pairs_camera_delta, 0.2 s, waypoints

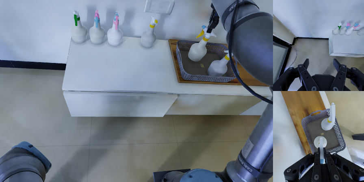R 368 -310 861, -2 57 82, -28 78 -55, 14. L -474 -143 373, -22 5 97, 98 -2 22, 88. Camera 734, 17 -53 -83

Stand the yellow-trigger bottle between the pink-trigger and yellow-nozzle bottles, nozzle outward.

R: position x=-51 y=-18 z=-68 rotation rx=+1.7 ry=-7.7 rz=-10.8 grip=-14
